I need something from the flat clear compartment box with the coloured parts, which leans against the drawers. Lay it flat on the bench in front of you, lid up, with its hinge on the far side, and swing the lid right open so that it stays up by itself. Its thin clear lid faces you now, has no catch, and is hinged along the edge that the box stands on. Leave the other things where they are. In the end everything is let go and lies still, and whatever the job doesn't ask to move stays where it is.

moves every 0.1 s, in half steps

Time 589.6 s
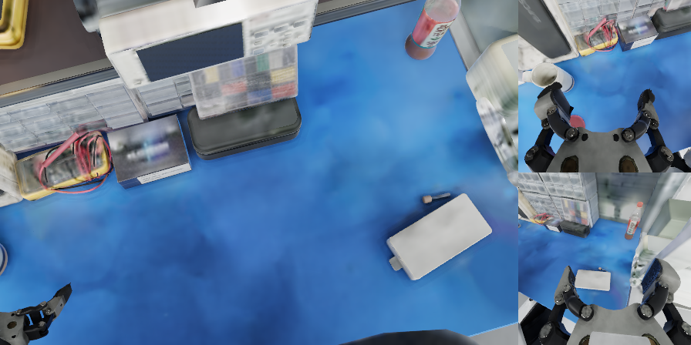C573 R605672290443528577580498560121e620654166 L409702266502560580600498499120e446687150

R474508514506498491490
R448514526510496484490
R429510533515494483494e498530516
R455502521511496490500e506504510
R452506518509494490490
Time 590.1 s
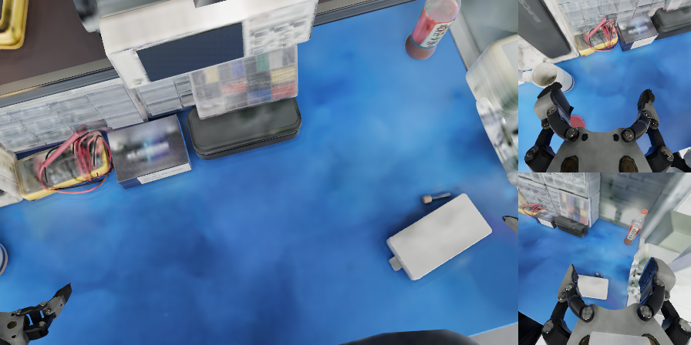C573 R595676296445529578577483561110e619658169 L409702266502560580600498499120e446687150

R446514525510494484490
R428512531515492483493
R453504521511496490500e510508517
R453502521509494490490e515504521
R444516525508494484490
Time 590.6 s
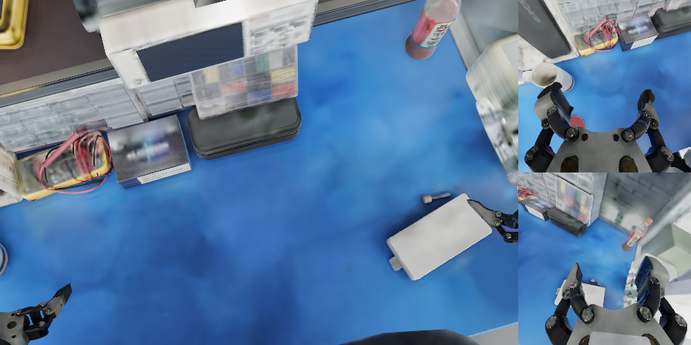C573 R583680302446530579572467562096e621662174 L409702266502560580600498499120e446687150

R430514531513494483494
R452506518509494490500
R452506518509494490490
R445510527512496485490
R428512531515492483493
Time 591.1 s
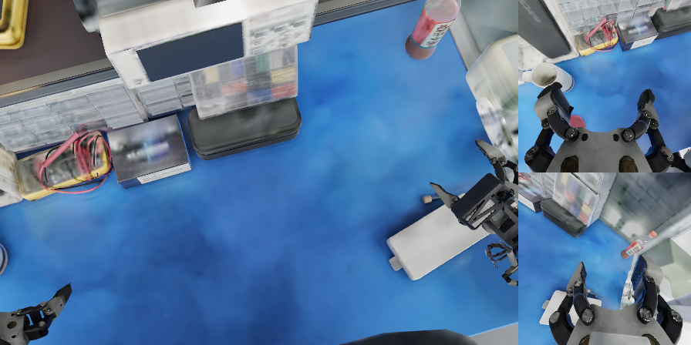C573 R570683309448530580564452560083e624667182 L409702266502560580600498499120e446687150

R452506518509494490500
R454506519507494489490
R447508530511496482490
R431510534513494481493
R456506519509494490500
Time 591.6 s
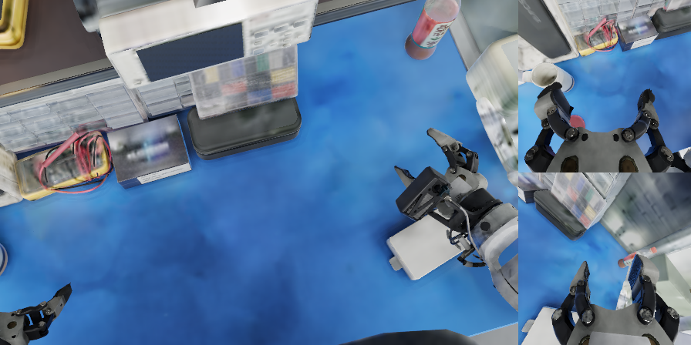C573 R559686315449530581555440558073e627670194 L409702266502560580600498499120e446687150

R456504519509494490490
R446508532513496483490
R431508536513494481494
R455502521509494490500
R457500522501496488495
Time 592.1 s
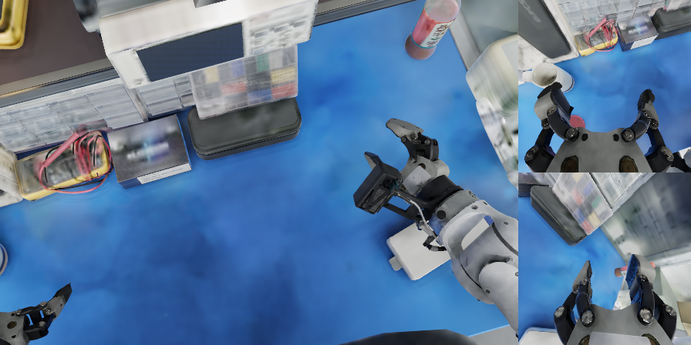C573 R547688320449530581545429554064e628673208 L409702266502560580600498499120e446687150

R448506532495498478495
R437500535498494477500
R437494537499494479500
R436496539496496476500
R437494537495496478500
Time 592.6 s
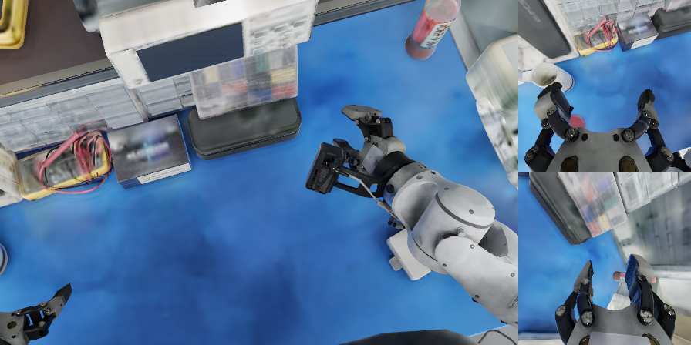C573 R532692328456546577526425560059e618681231 L409702266502560580600498499120e446687150

R434490539497496481493
R434494541495496478493
R436492539495496478500
R436490539495496478500
R434494539493496478500
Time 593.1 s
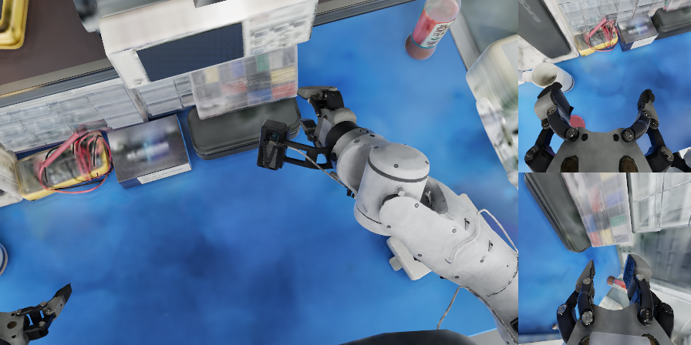C573 R517692337465559572508425565053e599685250 L409702266502560580600498499120e446687150

R437492537495496480500
R437492537495496478493
R437496537494496476493
R440494534495496480495e436458562
R463494521497496489500e471462546
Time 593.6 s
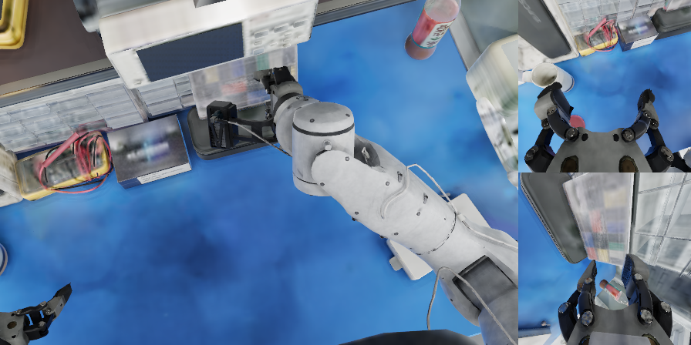C573 R503693344474569568493429570046e581681263 L409702266502560580600498499120e446687150

R474494520499498489500
R474498520497500487500
R469496517497498489500e471464534
R476494514498498491500e485462533
R485494517500498492500
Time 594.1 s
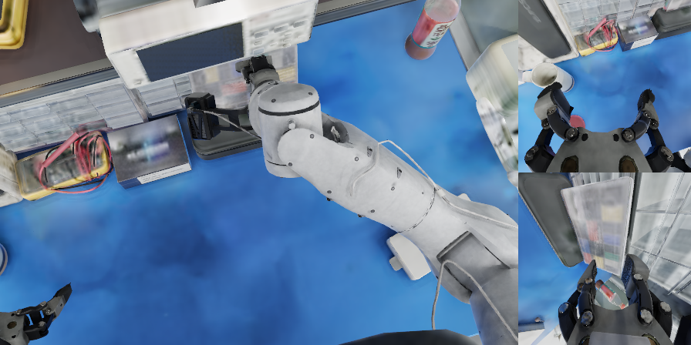C573 R497693349480573566485432571046e574673271 L409702266502560580600498499120e446687150

R488496513500500494500
R488496507
R488498505499500496500e497472520
R490498508500498494500e500466523
R495494513502498494500
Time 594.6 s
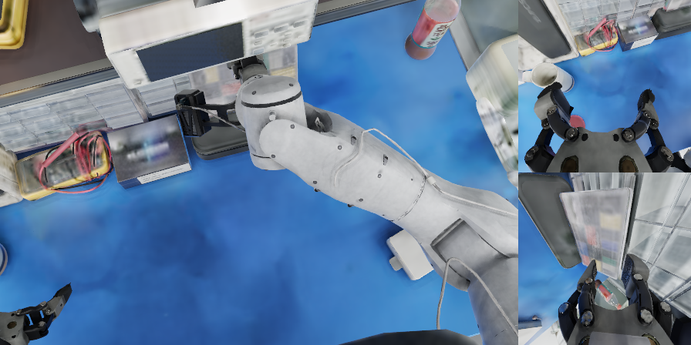C573 R494693350482574565481433572046e572668275 L409702266502560580600498499120e446687150

R495496511501500496500
R495498505
R496496501e502486509
R499496502e504488507
R503496505
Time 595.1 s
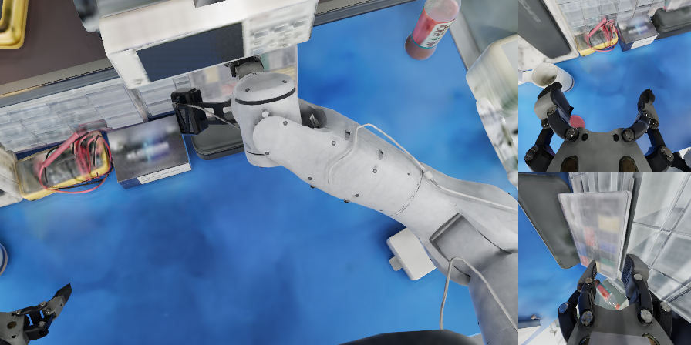C573 R493693351483574565480433572046e571666276 L409702266502560580600498499120e446687150

R503496503
R501498502
hold
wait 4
R501502504
R500504508
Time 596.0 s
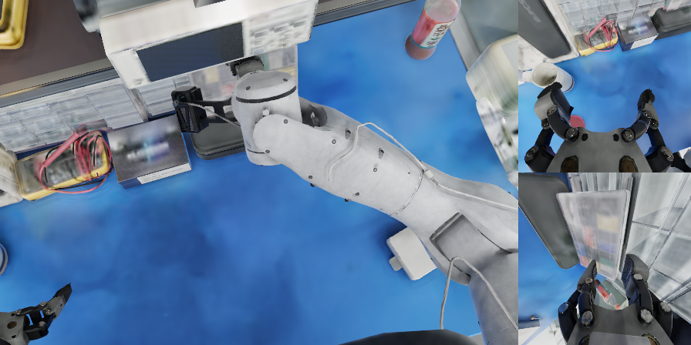C573 R493693352483574565481433572046e571665276 L409702266502560580600498499120e446687150

R501504511500502500500
R500504508
R498504508e501482511
R498504508500502500500e503478511
R503504513
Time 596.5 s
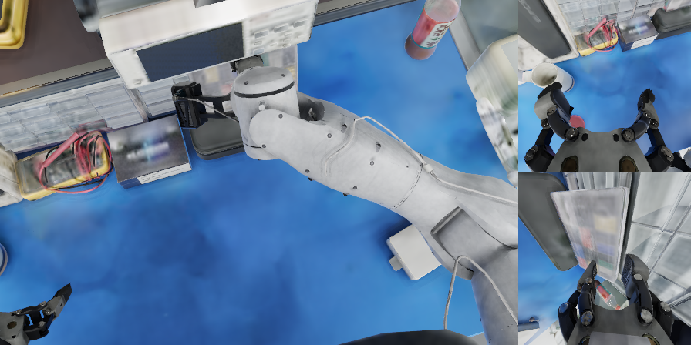C573 R493694353484574565482433572046e571663278 L409702266502560580600498499120e446687150

R500504508
R500506506
R498506506500502500500
R498508508
R497508505
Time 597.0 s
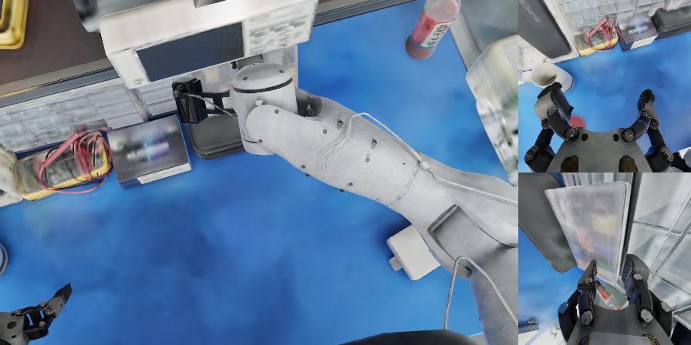C573 R493696356485575565483433572046e571662278 L409702266502560580600498499120e446687150

R499510504
R499508502e503492505
R500510500e503492505
R502508501
R502510501
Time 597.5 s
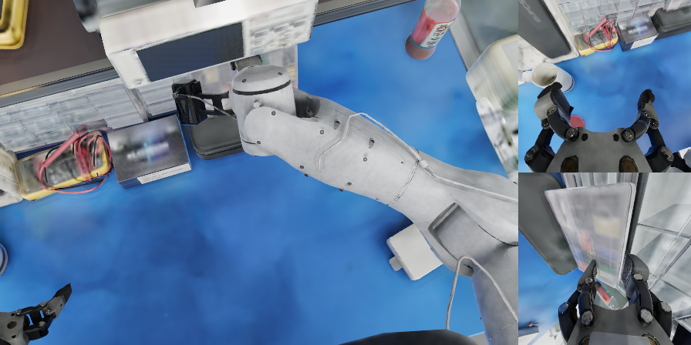C573 R493697356484574565482433572046e571661278 L409702266502560580600498499120e446687150

R500512500
R502514501
R500516500
R501514498
R501510496
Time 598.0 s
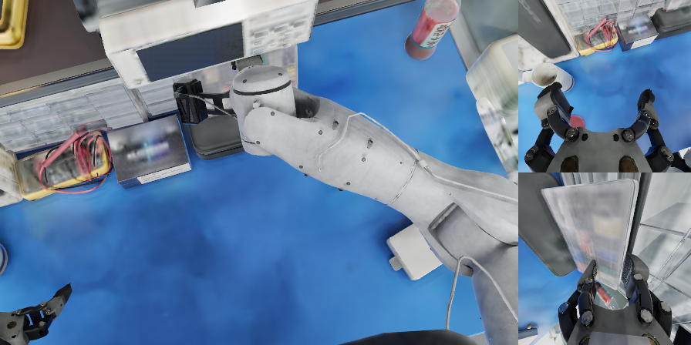C573 R493699357485574566483433572046e571662278 L409702266502560580600498499120e446687150

R499508496
R499508496
R499508496
R499508496
R499508496
R500500500
hold
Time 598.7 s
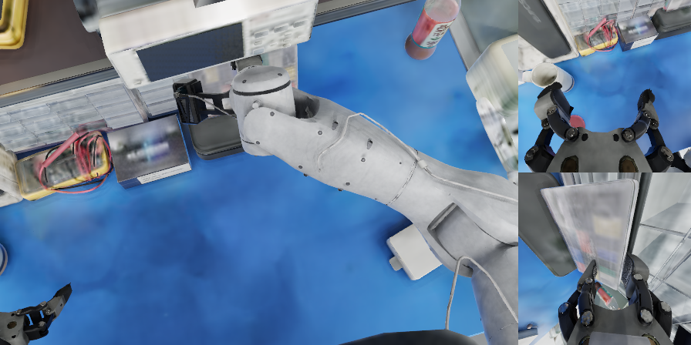C573 R493699357485574566483433572046e571662278 L409702266502560580600498499120e446687150

hold
hold
hold
R503498488
R506496479
R505498474
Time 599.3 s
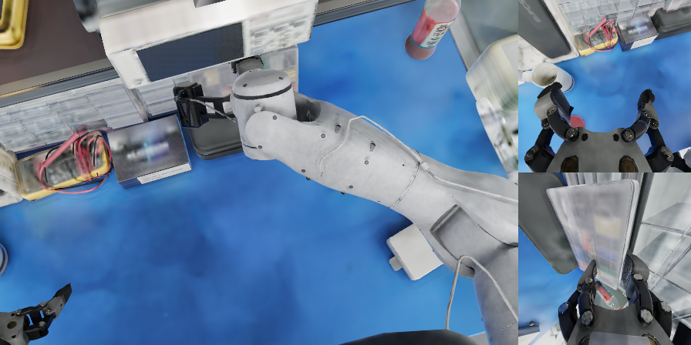C573 R493698355485574565482433572046e572662278 L409702266502560580600498499120e446687150

R504502476
R504506476
R505508474
R506510470
R506510469
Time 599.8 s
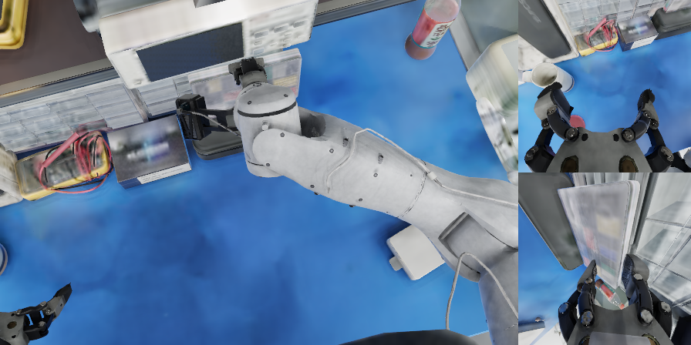C573 R495697349485573566483432571046e575664277 L409702266502560580600498499120e446687150

R507510467
R507510467
R507510467e521498499
R507510467e522494502
R506512469
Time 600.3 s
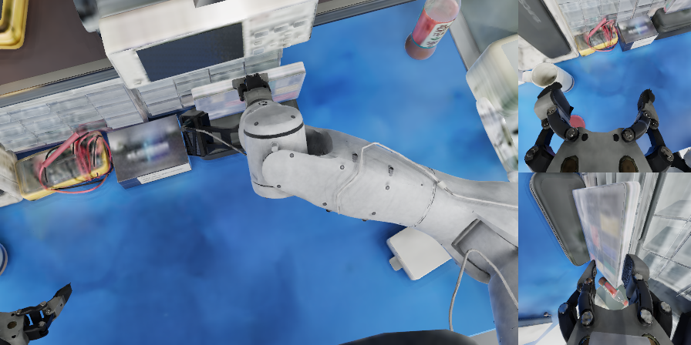C573 R496697343484574566484432572047e579665276 L409702266502560580600498499120e446687150

R505512472
R504512476
R503512482
R502512484e513486505
R502512484e514482508
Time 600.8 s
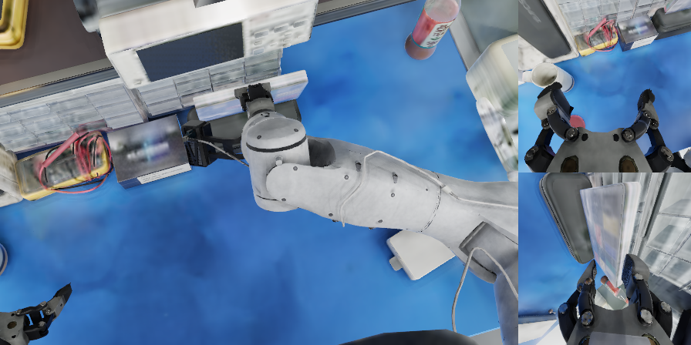C573 R497698339485573566484432572047e581664276 L409702266502560580600498499120e446687150

R504510485501498498495
R505510483499498498495
R503508480
R502510486
R502510492e507490504
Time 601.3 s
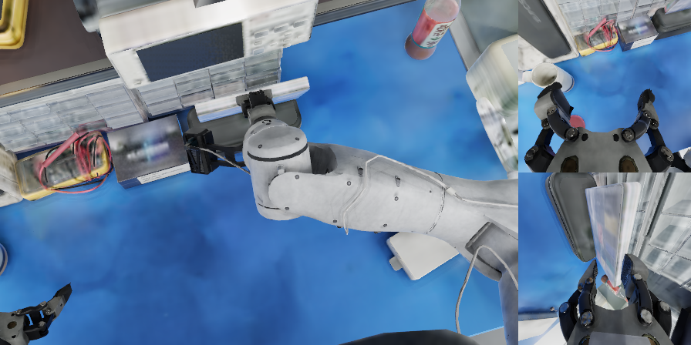C573 R498698336485574566483432571043e582663277 L409702266502560580600498499120e446687150

R502508494e507490504
R502506494
R500500500500500500500
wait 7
R501496498
R501492496
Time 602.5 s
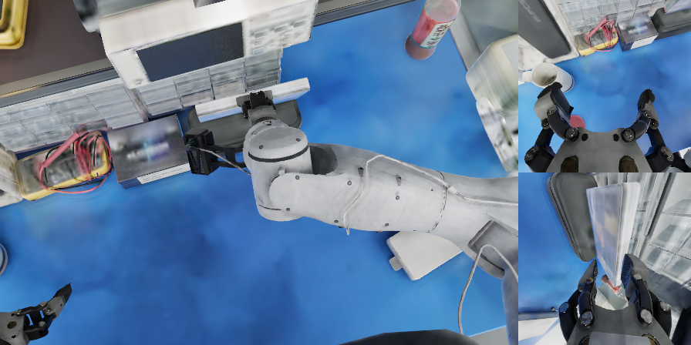C573 R498698336485574566483432572043e583662277 L409702266502560580600498499120e446687150

R500494500
R498494508e503476511
R497506512492500498500e496470515
R498518514485498496500
R499526512481500495494
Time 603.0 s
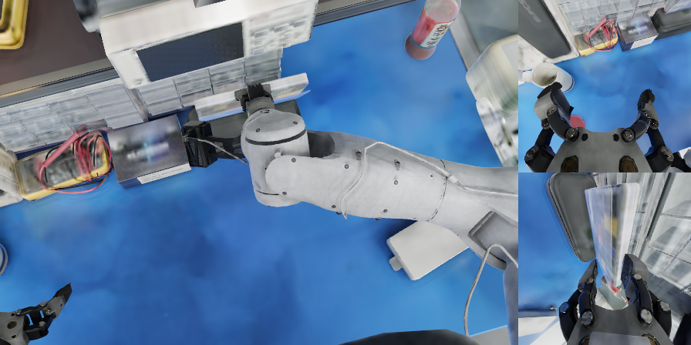C573 R497697338485577562482436575043e582657280 L409702266502560580600498499120e446687150

R501534504479500494493
R503542497481500493494e489478510
R504542491485500494495e497476510
R507548487486498492492
R508552484483498494492
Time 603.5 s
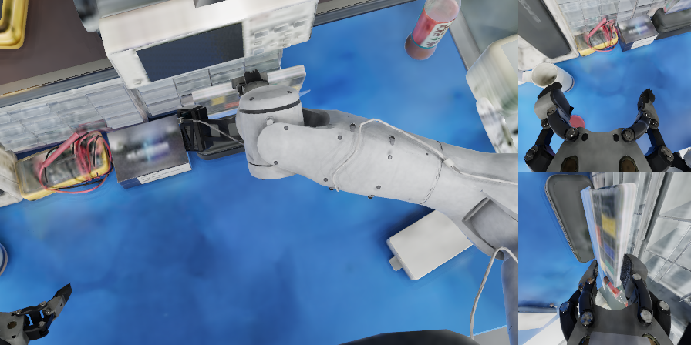C573 R496697342486581557483441579040e579652282 L409702266502560580600498499120e446687150

R506558483481498493493
R500500500500500500504
R500500500500500500500
R501506496
R501506496
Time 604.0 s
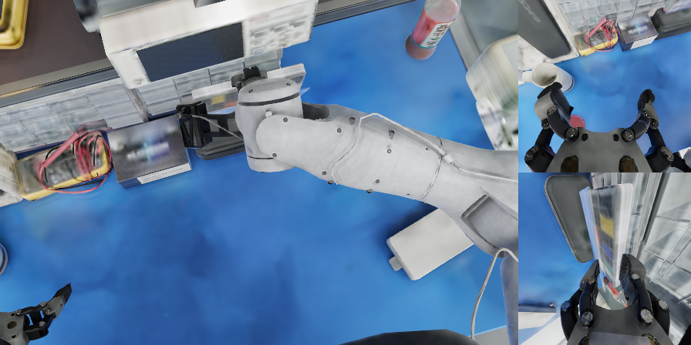C573 R496696343486582556483442580036e578651282 L409702266502560580600498499120e446687150

R501504496
R503502497
R503500497
hold
hold
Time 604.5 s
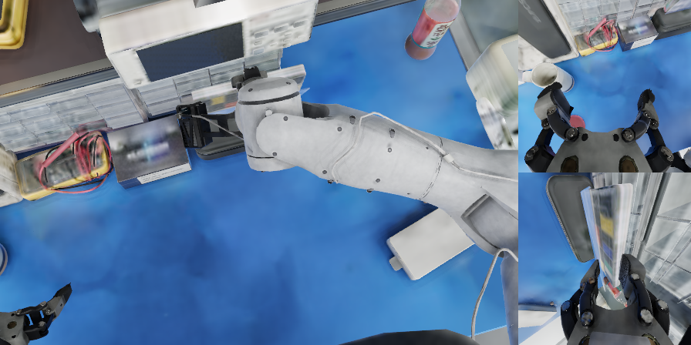C573 R496696342486582555482443580035e578651283 L409702266502560580600498499120e446687150

hold
R502502494504498499514
R503504488511498499500
R504506486514498502496
R504508485514498502491e521492499
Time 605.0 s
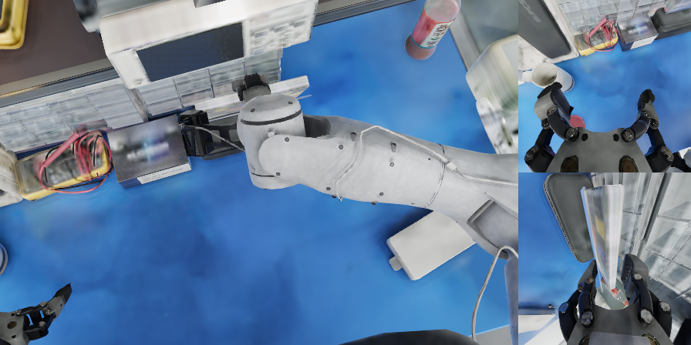C573 R496697340486578560482438576041e581652282 L409702266502560580600498499120e446687150

R504508485514500502495e520488501
R504500491514498502500
R501494496510498503500
R502494494512500503500
R503496490515500504500
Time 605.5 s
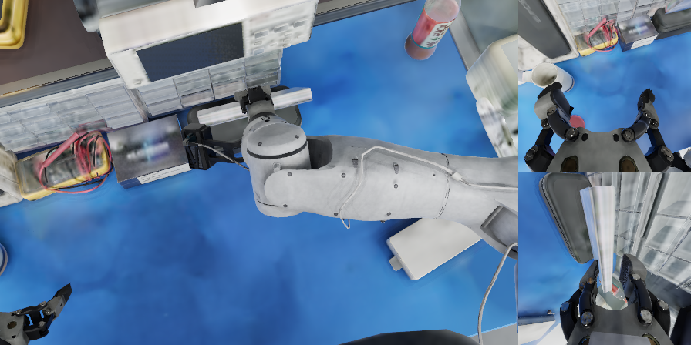C573 R497697338484571569484429569039e584651282 L409702266502560580600498499120e446687150

R503500490510500501500e510488503
R502498492512500501500e507484504
R501482498520498503500
R501484498514498504500
R500492500
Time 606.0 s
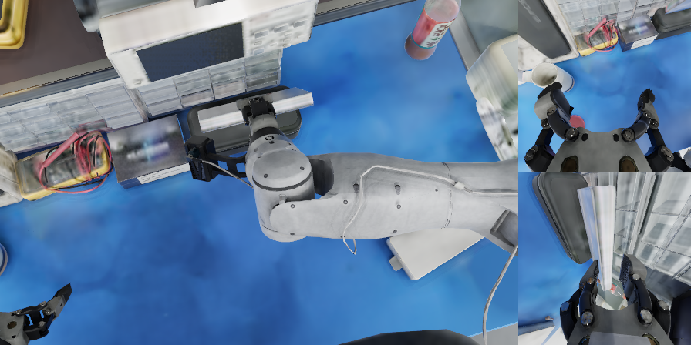C573 R498697336483564575485423562039e586651282 L409702266502560580600498499120e446687150

R499494502
R499494502
R499494502
R499494502
R499496502
R499496502
hold
R499510504486500496500
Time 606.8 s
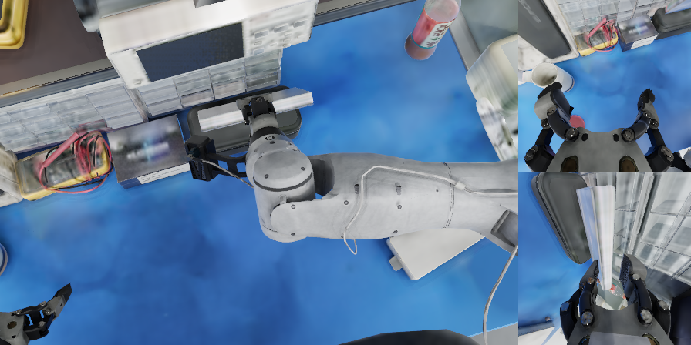C573 R498698336483565574484424563039e586651282 L409702266502560580600498499120e446687150

R498522508471500492500
R499512512480502497500
R498508514484502498500
R498516508481500495500
R497512510481502495500e481476510
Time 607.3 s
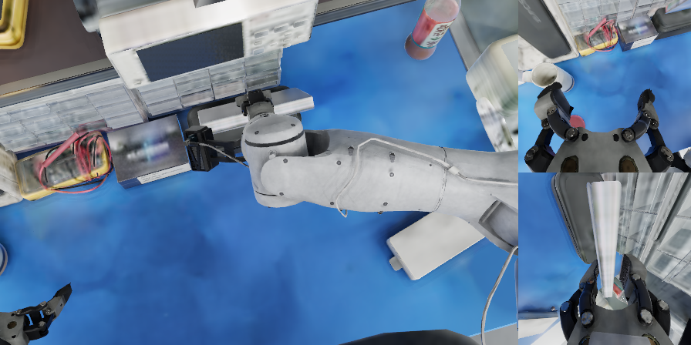C573 R497703337486579560481439577039e582649283 L409702266502560580600498499120e446687150

R498506508488502497500e489474510
R500502508492500498494
R500508506488500497494
R500510506486500496500
R498508508488500497500
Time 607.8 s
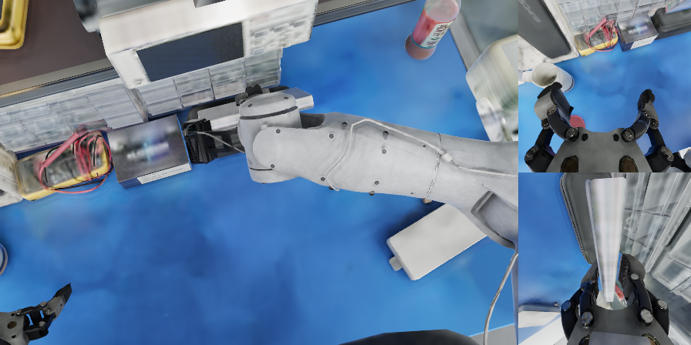C573 R497705338488585551479448583034e579645284 L409702266502560580600498499120e446687150

R498508506488500497500e486480507
R499504504492502500500e488476505
R500498506498502499467
R501500504500500500467
R499500502500500500479
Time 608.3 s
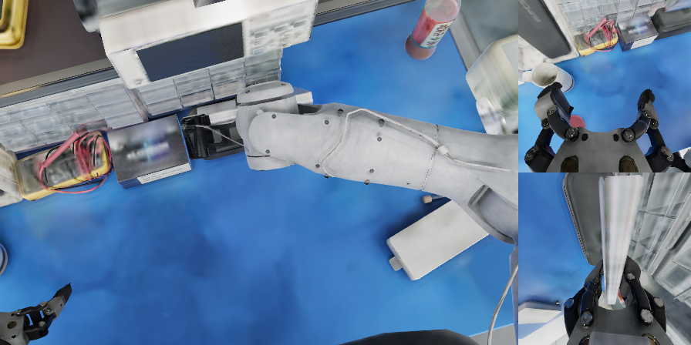C573 R497706339489588547480452585019e578643285 L409702266502560580600498499120e446687150

R500500500498500499482
R500500500498500499481
R500500500500500500481
hold
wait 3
R502482484502500501490
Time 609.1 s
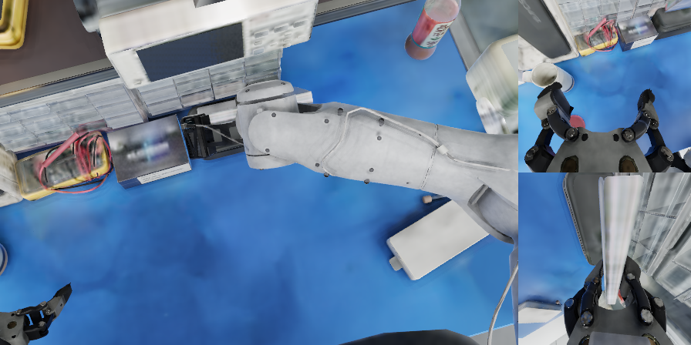C573 R497706339489588547480452585020e578643285 L409702266502560580600498499120e446687150

R506464469506500502490
R504458468508502510490
R501462473510504519490
R502470478509508527490e551490493
R500478477507510535490e557498488
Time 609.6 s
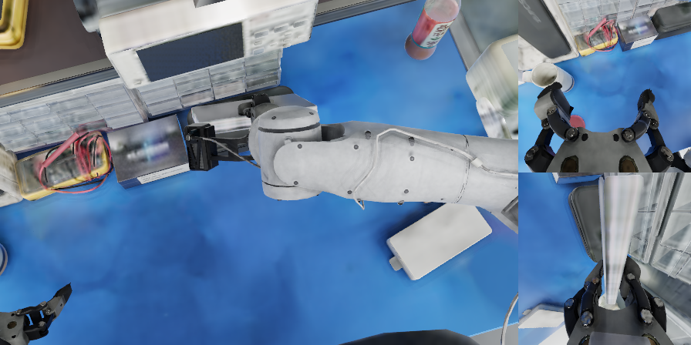C573 R498698331478582553492444582020e588642283 L409702266502560580600498499120e446687150

R501480480509510535490
R501480480509510537490
R499486471507510537490
R501486473507512537490
R499488473507510537490
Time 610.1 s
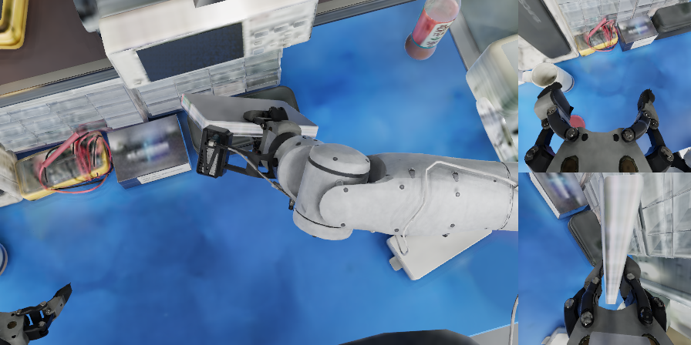C573 R497692327459566563521439577020e600646278 L409702266502560580600498499120e446687150

R501492473507510535490
R503494474505510534490
R501498473505510536490
R502500476503510536490e527544466
R503506474497510534490e524546465
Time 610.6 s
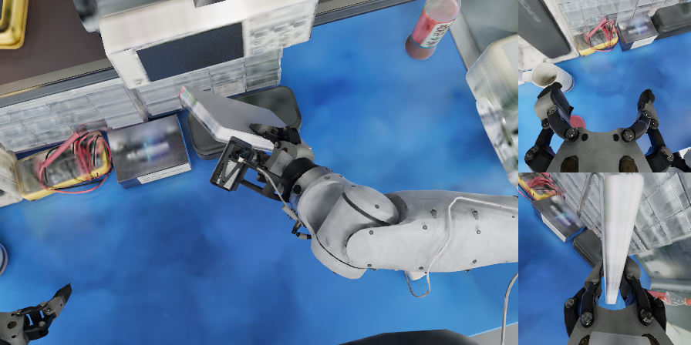C573 R497689321447547571547446570020e609654271 L409702266502560580600498499120e446687150

R504508478489510534490
R503508482483510535490
R504506486481510534490
R504506486481510532490
R504508486479510532490
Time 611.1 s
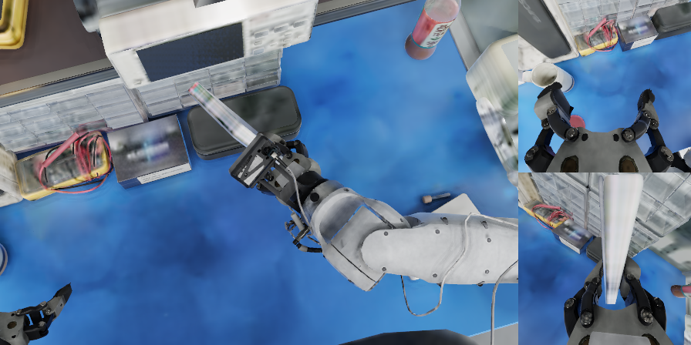C573 R497690317440540569565474571020e613661264 L409702266502560580600498499120e446687150

R504508486479510534490
R504508486481510534490e514544454
R506510485481510532490e513546450
R505514483479510534490
R503514482481510534490
